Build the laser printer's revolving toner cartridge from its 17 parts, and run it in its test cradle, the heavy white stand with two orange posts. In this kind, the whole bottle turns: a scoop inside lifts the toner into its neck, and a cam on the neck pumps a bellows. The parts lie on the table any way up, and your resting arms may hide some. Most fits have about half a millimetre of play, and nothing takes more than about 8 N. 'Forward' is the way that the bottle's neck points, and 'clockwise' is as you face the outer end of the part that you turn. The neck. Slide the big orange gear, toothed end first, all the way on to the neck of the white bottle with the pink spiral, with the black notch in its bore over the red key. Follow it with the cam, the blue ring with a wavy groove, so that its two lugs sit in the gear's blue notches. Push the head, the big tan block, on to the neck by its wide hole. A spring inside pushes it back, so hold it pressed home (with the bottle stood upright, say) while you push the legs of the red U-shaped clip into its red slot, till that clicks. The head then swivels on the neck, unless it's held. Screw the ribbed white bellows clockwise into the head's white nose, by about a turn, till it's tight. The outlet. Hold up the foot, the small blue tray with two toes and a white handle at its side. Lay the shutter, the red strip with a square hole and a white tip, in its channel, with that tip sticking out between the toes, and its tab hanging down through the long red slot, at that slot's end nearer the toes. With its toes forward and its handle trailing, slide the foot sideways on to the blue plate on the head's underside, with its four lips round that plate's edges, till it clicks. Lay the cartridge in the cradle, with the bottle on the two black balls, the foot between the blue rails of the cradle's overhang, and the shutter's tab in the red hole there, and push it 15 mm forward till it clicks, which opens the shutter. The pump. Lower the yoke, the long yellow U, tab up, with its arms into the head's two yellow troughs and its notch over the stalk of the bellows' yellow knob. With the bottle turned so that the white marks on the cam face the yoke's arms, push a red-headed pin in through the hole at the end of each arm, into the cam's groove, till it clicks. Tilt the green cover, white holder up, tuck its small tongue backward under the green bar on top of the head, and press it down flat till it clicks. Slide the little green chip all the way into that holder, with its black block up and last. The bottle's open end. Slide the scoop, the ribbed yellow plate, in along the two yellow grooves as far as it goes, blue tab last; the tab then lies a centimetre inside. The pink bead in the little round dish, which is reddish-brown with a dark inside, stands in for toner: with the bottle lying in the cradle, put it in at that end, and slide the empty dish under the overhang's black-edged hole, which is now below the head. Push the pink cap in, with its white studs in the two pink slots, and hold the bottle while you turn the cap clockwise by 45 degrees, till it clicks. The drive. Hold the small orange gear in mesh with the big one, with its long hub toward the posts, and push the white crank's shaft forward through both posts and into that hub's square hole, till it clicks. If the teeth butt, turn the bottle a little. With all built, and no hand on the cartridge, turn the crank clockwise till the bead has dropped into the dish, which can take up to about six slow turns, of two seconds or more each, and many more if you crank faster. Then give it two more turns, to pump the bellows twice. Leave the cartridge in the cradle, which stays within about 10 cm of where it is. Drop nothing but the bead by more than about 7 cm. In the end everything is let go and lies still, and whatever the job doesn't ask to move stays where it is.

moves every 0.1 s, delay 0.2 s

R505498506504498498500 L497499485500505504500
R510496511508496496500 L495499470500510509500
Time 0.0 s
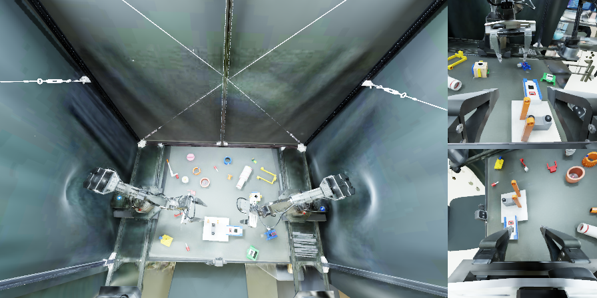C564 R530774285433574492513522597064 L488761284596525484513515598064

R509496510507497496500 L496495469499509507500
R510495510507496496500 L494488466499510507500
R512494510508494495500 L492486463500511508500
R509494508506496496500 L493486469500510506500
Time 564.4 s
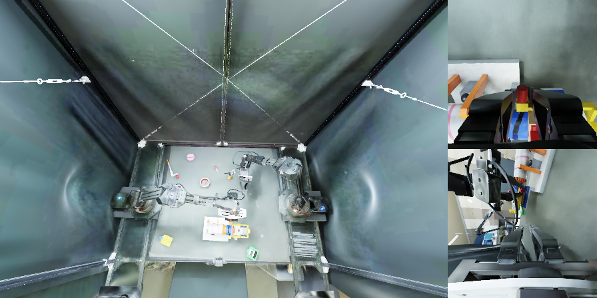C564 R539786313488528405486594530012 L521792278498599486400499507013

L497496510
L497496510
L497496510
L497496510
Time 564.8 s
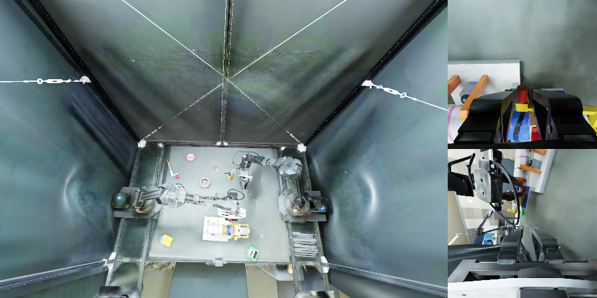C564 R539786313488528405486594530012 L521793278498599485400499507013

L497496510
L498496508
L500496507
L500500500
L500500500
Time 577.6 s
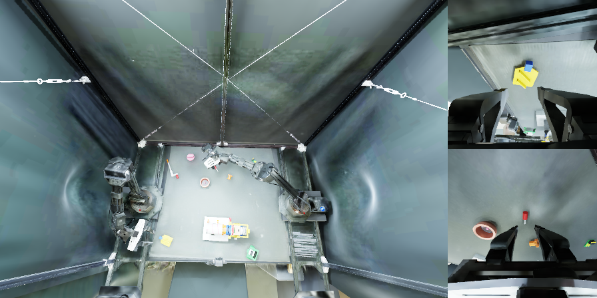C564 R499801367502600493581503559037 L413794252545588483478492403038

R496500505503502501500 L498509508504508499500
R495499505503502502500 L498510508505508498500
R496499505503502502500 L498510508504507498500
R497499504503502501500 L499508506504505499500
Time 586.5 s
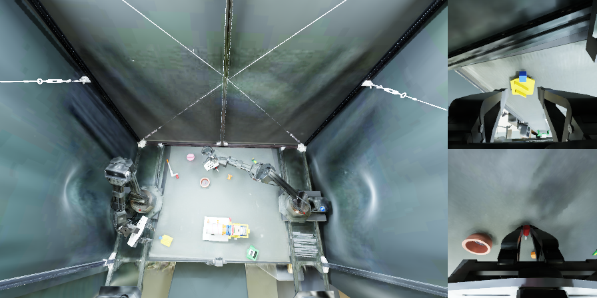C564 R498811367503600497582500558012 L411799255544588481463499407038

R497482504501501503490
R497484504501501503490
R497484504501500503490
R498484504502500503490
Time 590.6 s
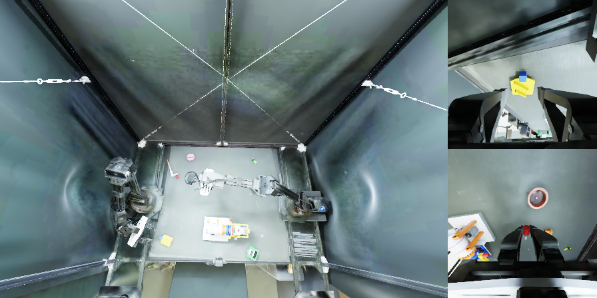C564 R487784325503600502519498598011 L411799255544588481463499407038

R501493473501486499490
R503495468500485498490
R504494466500482498490
R503495474500486499490
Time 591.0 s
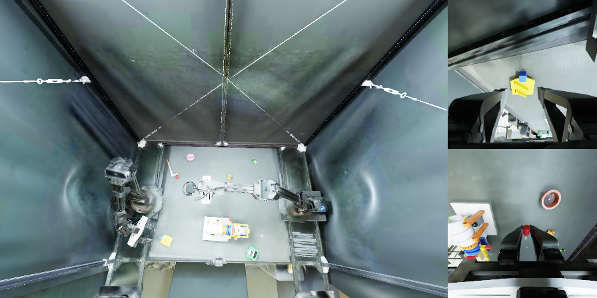C564 R486781315504600503501497600011 L411799255544588481463499407038

R505495469501485499490
R507495465501482498490
R505497473500486498490
R506497468500484498490
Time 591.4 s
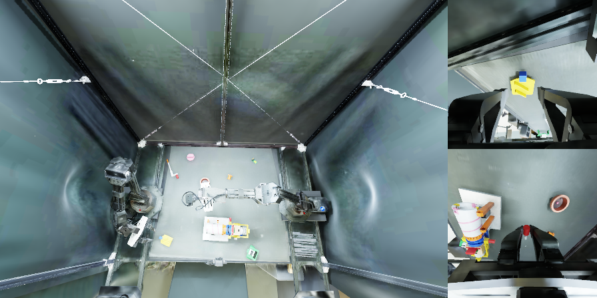C564 R487778305504600505483496598011 L411799255544588481463499407038

R508496467501482498490
R506497474501486498490
R508497470500485498490
R510497466500482498490
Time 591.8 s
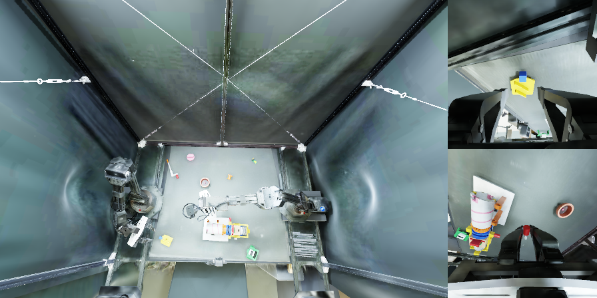C564 R489776294504600506465495593011 L411799255544588481463499407038

R508498475500486498490
R510498471501485498490
R512500467501482498490
R515498461501478498490
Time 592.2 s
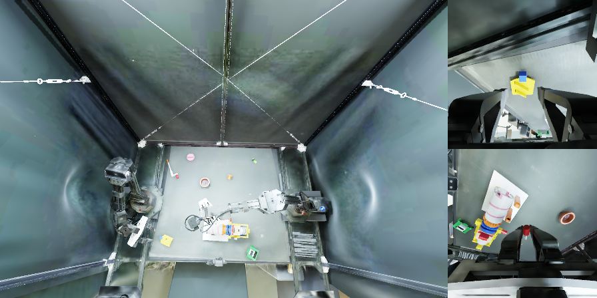C564 R491774284504600508449495586011 L411799255544588481463499407038

R516498457501476498490
R518499458501476497490
R518501461501477497490
R520502463501478497490
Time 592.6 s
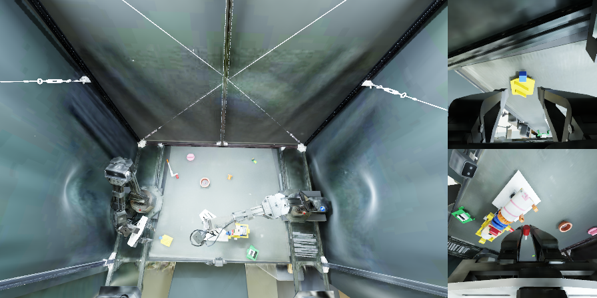C564 R496772270503599510429495570011 L411799255544588481463499407038

R521503463502478497490
R522505463502477497490
R522506463502477497490
R524509465501477497490
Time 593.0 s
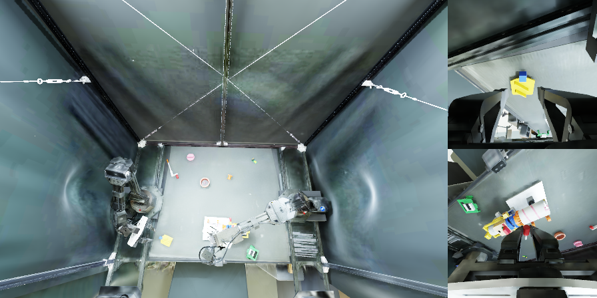C564 R503772257502599512413496548011 L411799255544588481463499407038

R525512466501477497490
R524522471501480498490
R522529476501483498490
R517529483502487498490
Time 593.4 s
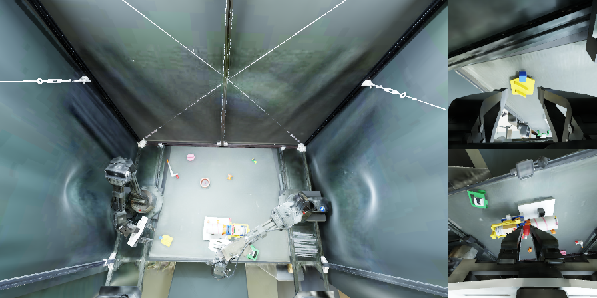C564 R511774244500599514403497523011 L411799255544588481463499407038

R511529490501491498490
R507527495501495498490
R505526497500497498490
R504520498
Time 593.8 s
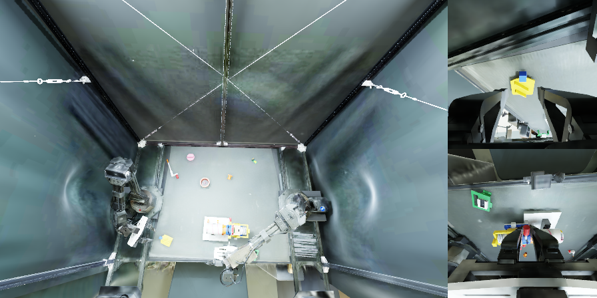C564 R516782239499599514401497510011 L411799255544588481463499407038

R504520498
R504520498501498498490
R504520498
R504521498502499497490
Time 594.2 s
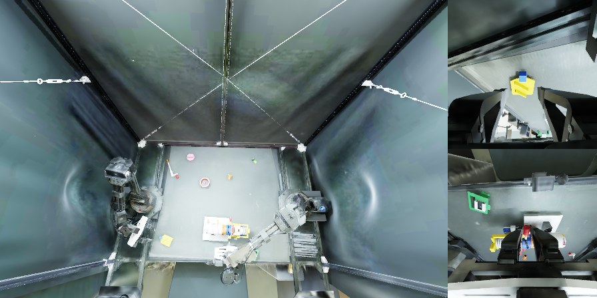C564 R516786239498599514400497509011 L411799255544588481463499407038

R504521498502499497490
R505522498502499497490
R504522499501499497490
R505519499501499497490
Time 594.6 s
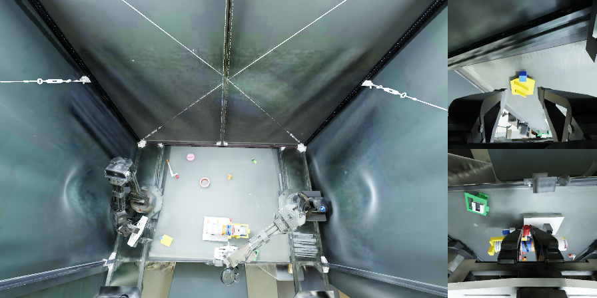C564 R516788238498599514400496508011 L411799255544588481463499407038

R504516499502499497490
R504514499502499497490
R504514499502499497490
R504513499501499497490
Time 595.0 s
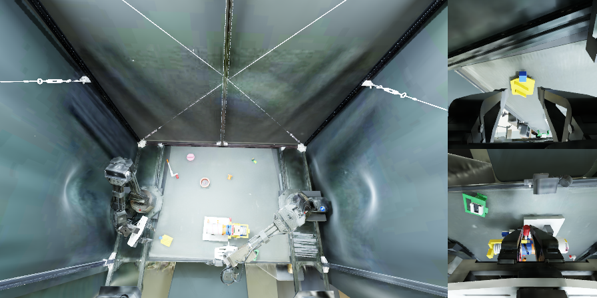C564 R516790238497599514400496508011 L411799255544588481463499407038

R504513499501499497490
R504513499501499497490
R505513499502500497490
R505513499502500497490
R505513499502499497490
R504513499501499497490
R504513499501499497490
R505513499502499497490
R505513499502499497490
R505513499501499497490
R505513498501499497490
R505513499501499497490
R504512499502499497490
R504512499502499497490
R505512499501499497490
R504512498
R504512498501499497490
R504512499501499497490
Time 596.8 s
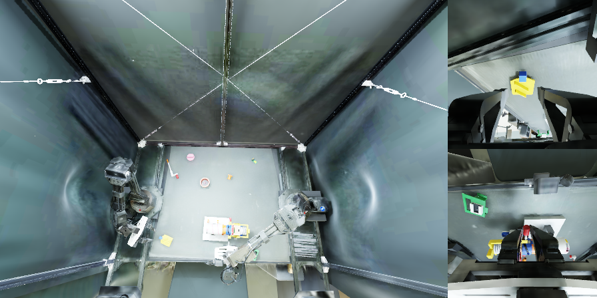C564 R516790238497599514400496508011 L411799255544588481463499407038

R504512499501499497490
R504512499501499497490
R503512500503499498490
R502513501504498499490
R503510503503498500490
R504509506
R503507506
R501504505
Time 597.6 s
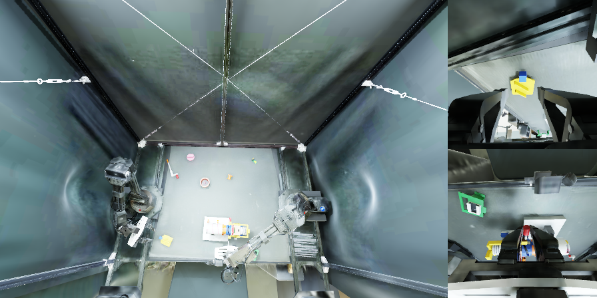C564 R516793239497599516400496507011 L411799255544588481463499407038

R500501504
R500501503
R500501503
R500500502
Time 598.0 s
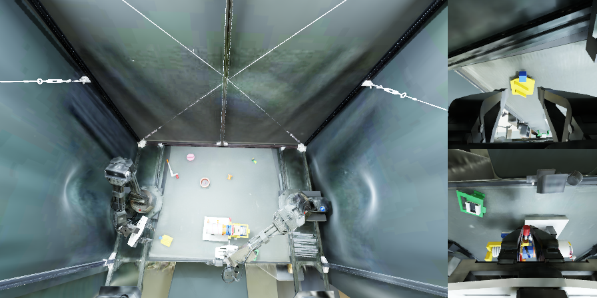C564 R517794240497599517400496506011 L411799255544588481463499407038

R500500503
R500501503
R500501503
R500501503
R500501503
R500501503
R500501503
R500501503
R500501503
R500501503
R500501503
R500500502
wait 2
R499501503
R499503504
R499502506
R500501508
R500500506
R499499503
hold
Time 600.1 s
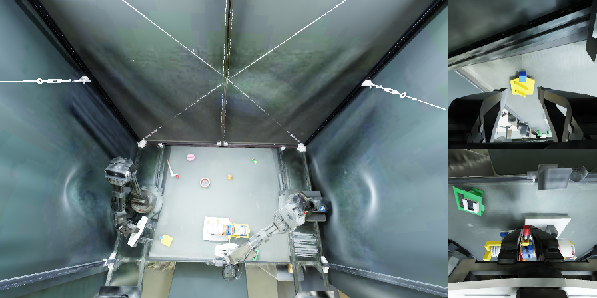C564 R517794242498599517400497506011 L411799255544588481463499407038

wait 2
R500500501
R501500502
R501501503
R500500503
R500501504
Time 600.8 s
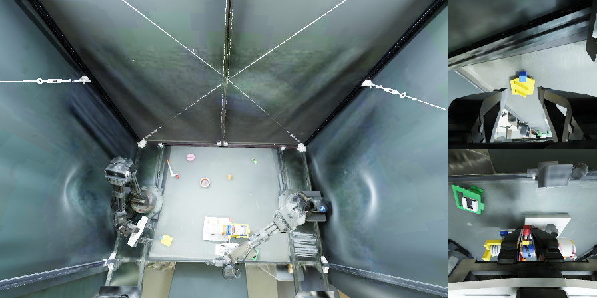C564 R517794243498599517400497506011 L411799255544588481463499407038

R500501504
R500501504
R500501504
R500501506
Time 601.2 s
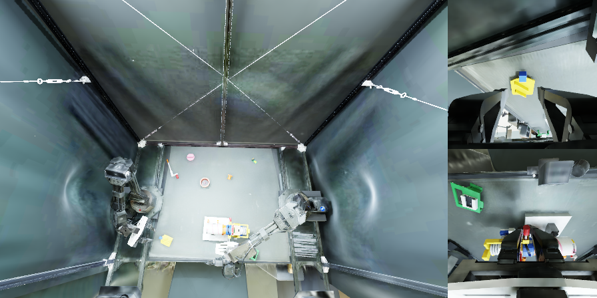C564 R517794244497599517400496506011 L411799255544588481463499407038

R500501508
R500501508
R500501510
R500502511
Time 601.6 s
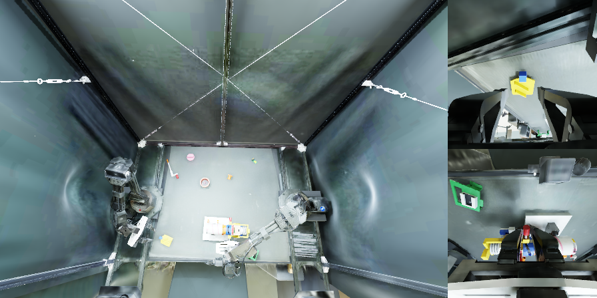C564 R517794245497599517400496505011 L411799255544588481463499407038

R500502508
R500501508
R500502509
R500502509
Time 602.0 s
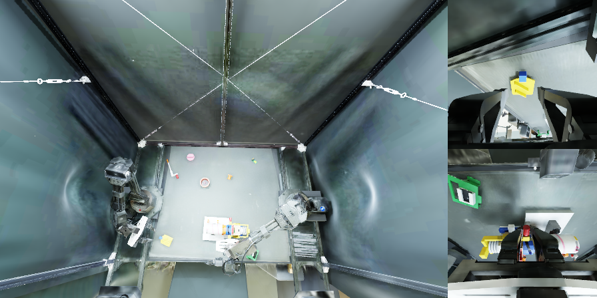C564 R517794247497599516400496506011 L411799255544588481463499407038

R499501505
R499502505
R499502505
R499502505
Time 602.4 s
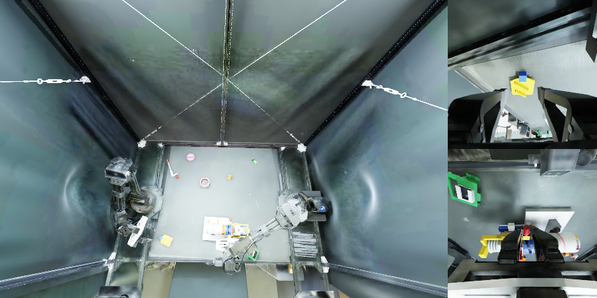C564 R517794248497599516400496505011 L411799255544588481463499407038

R499502505
R499502504
R499502504
R499502504
R499502504
R500501505
R499502504
R499502504
R499501505
R499502505
R499502505
R499502505
R499502505
R499502504
R500500500500500500490
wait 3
R501501503
R501500506
R500500506
R499501506
R500501505
R500501504
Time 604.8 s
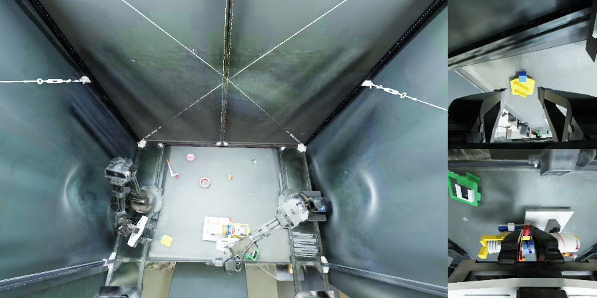C564 R517794249496599516400495505011 L411799255544588481463499407038

R500501503
R500500503
R500500503
R500500503
R500500504
R500500506
R500500506
R500501506
R500501505
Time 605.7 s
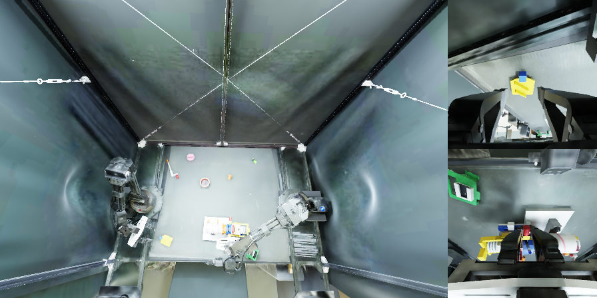C564 R517794249496599516400495504011 L411799255544588481463499407038

R500501506
R500501506
R500501505
R500501505
R500501505
R500501502
R500501499
R500501498
R499501495
R499501494
R500501495
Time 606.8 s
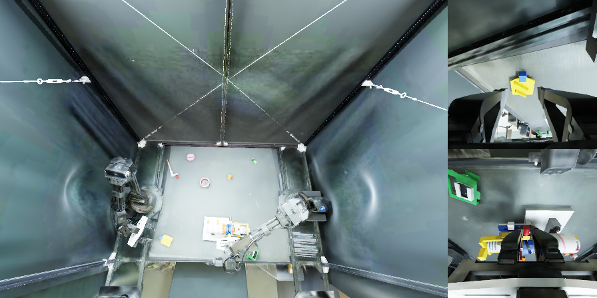C564 R517794249496599516400495505011 L411799255544588481463499407038

R500501495
R499501495
R499501495
R499501495
R500501495
R500501495
R500501495
R500501495
R500501495
R500501495
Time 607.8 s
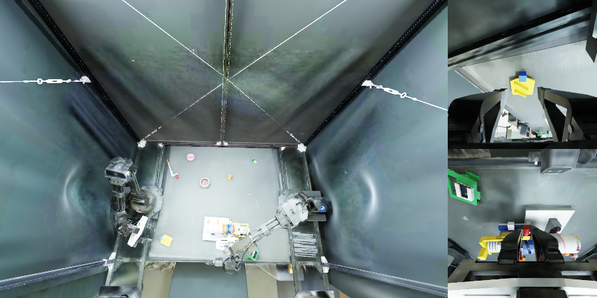C564 R517794249497599516400496505011 L411799255544588481463499407038

R500500496
R499499497
R499499496
R499499497
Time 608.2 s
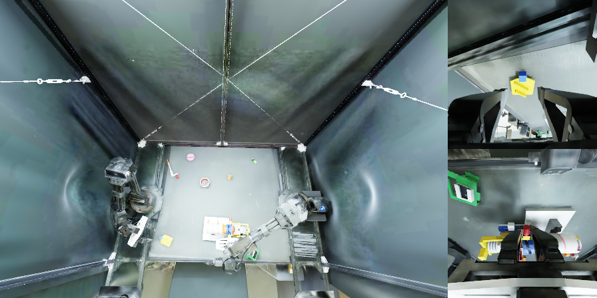C564 R517794249497599517400496506011 L411799255544588481463499407038

R500499497
R500499497
R499499498
R499499498
R499499498
R499499497
R499499497
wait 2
R500499495
R499499492
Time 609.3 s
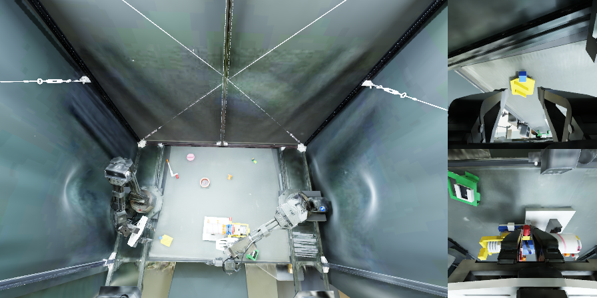C564 R517794249498599517400497506011 L411799255544588481463499407038

R500500493
R501500494
R501499494
R501499494
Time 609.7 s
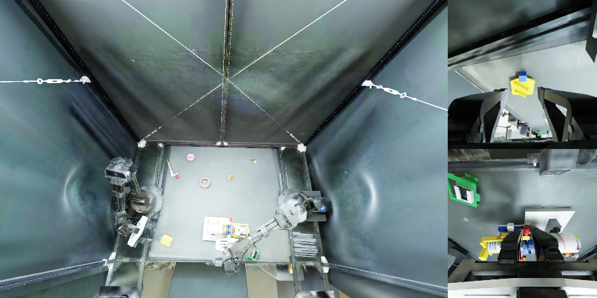C564 R517794248498599517400496506011 L411799255544588481463499407038

R501499494
R501499494
R501499494
R501499494
R501499494
R501499494
R501500495
R501500495
R501500496
R501499496
R501501497
R501501498
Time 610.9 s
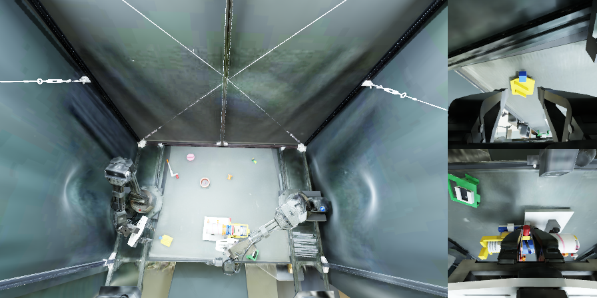C564 R517794248497598517400496506011 L411799255544588481463499407038

R500500497
R501500498
R500500497
R501500498
R501499498
R501499498
R501499498
R501499498
R501499498
R501500498
R501500498500500500515
R501500499500500500515
R501499499500500500512
R499500502
R498500505
R499500505
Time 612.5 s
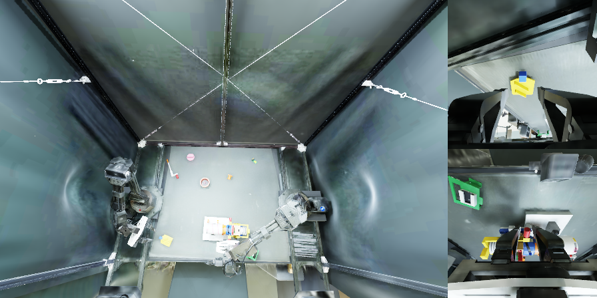C564 R518794246497599517400496504025 L411799255544588481463499407038

R499500505
R499500505
R499500506
R499500505
R499501505
R499500505
R499500505
R499500505
R499500505
R498500505
R499501504
R499500504
R499500504
R499501504
R499501504
R499501503
R499500503
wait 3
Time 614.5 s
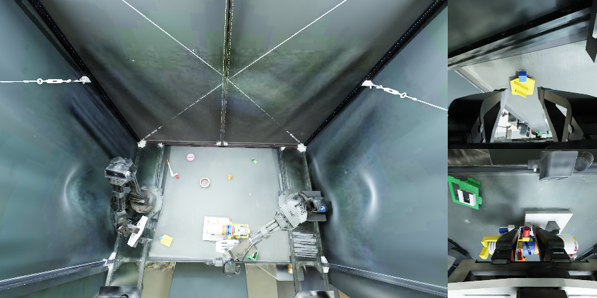C564 R517794246497599517400496505025 L411799255544588481463499407038

R500486499
R500473496
R498459493
R496449492499498501500
R499443490497494499508
R503440488496490498508
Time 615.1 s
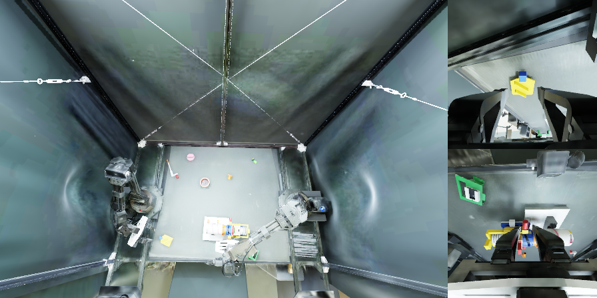C564 R517786246498598518400497507025 L411799255544588481463499407038

R511444488495485496510
R517448487494481495506
R520459485493479494507
R522467484493478494505
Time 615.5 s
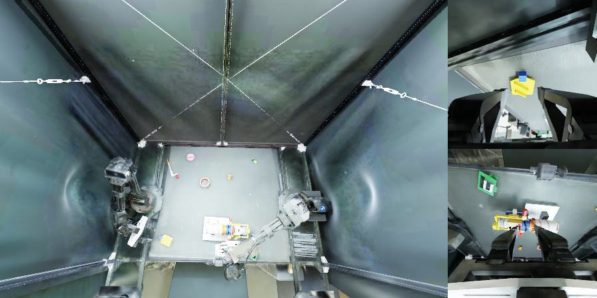C564 R518769244501599515400502494035 L411799255544588481463499407038

R522476485493478494507
R522482486492478494505
R521487486492478495505
R521492487492479495500
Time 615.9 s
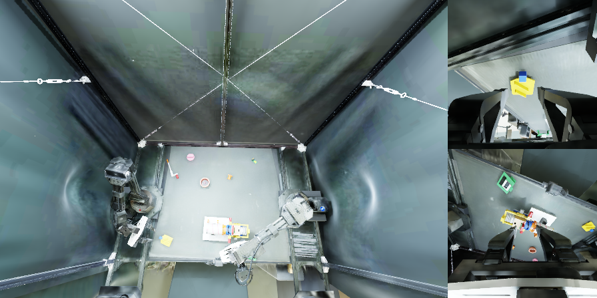C564 R526759240506599508405509469043 L411799255544588481463499407038

R523500486492478494500
R523505486492478494500
R523511486492478494500
R523516486492479494500
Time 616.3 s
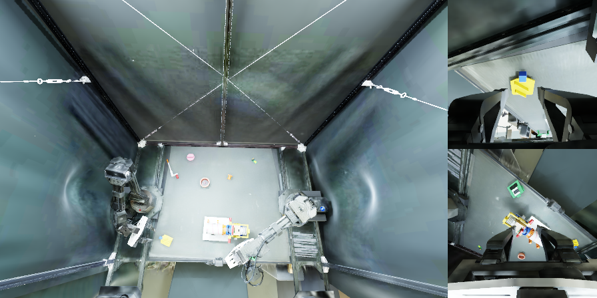C564 R532757236511599501417510445047 L411799255544588481463499407038

R524524486491479495500
R525531487490479495500
R519523490493486496500
R516525492495490497500
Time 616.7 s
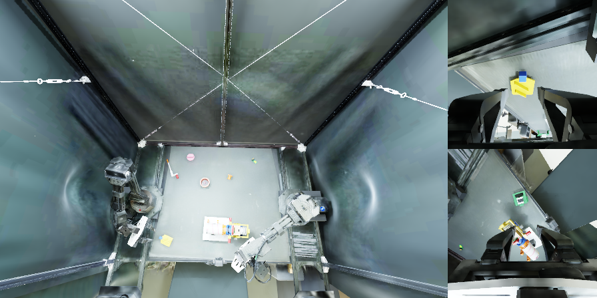C564 R540763233517598494434507425047 L411799255544588481463499407038

R517531493495489497500
R517533493495489498500
R517535496496492498500
R516536498497494498500
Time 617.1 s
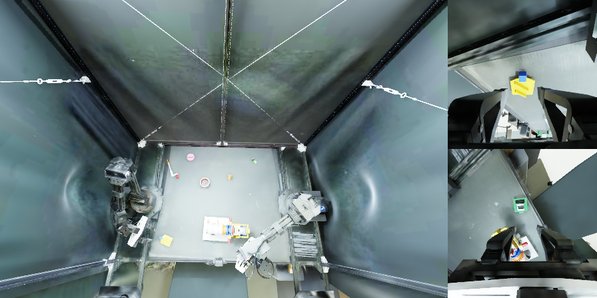C564 R544772231521597490445503417047 L411799255544588481463499407038

R515534499498494498500
R512523499499496499500
R512521500500497499500
R512521500500497498500
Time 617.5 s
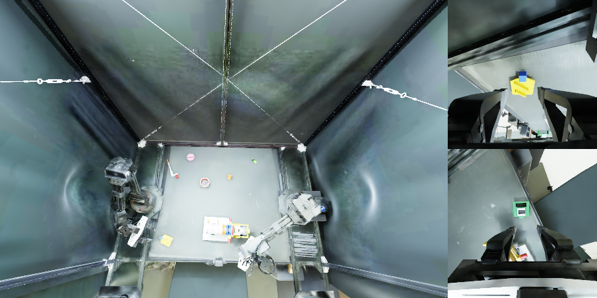C564 R547783231522597488450500413047 L411799255544588481463499407038

R512521501500497498500
R511518500
R510517500
R510516500501498498500
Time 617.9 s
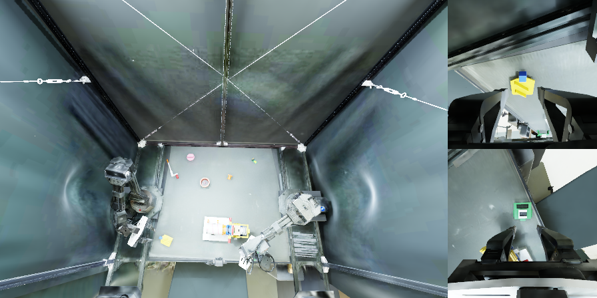C564 R549788232522597487451500413047 L411799255544588481463499407038

R510515500501498498500
R510514500501498498500
R510514500501498498500
R509513500501497498500
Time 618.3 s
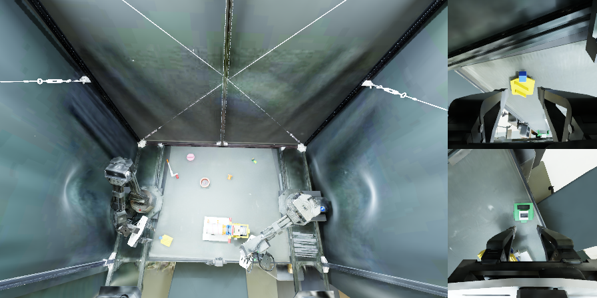C564 R549791232521597487451499413047 L411799255544588481463499407038

R509510499501497498500
R508508499501498498500
R508507498501498498500
R508506499501498498500
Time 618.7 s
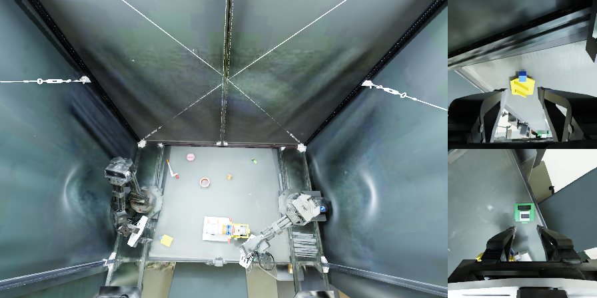C564 R550793233521597487451499413047 L411799255544588481463499407038

R508506499501498498500
R508506499501498498500
R508506499501498498500
R508506499501498498500
R506505499
R504503499
R502502500
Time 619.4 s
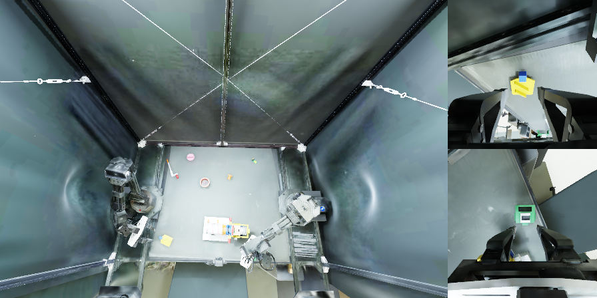C564 R551794232522597488452500412047 L411799255544588481463499407038

hold
hold
hold
hold
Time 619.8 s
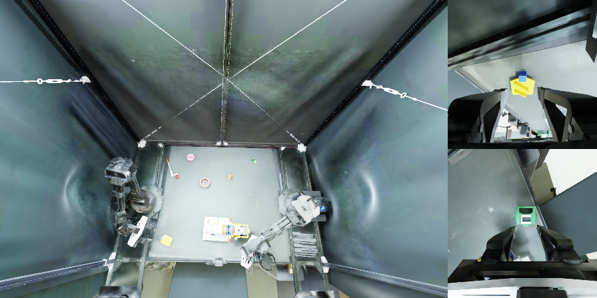C564 R552795232523597489453501412047 L411799255544588481463499407038

R502510499
R503518497
R503519497
R503517497
R503515498
R503512499
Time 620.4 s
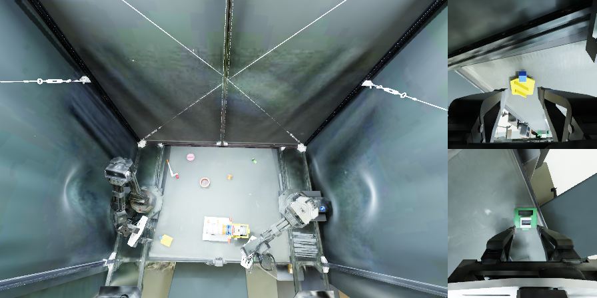C564 R553800232523597489453501412047 L411799255544588481463499407038

R501507499
R501506499
R502507499
R503508499
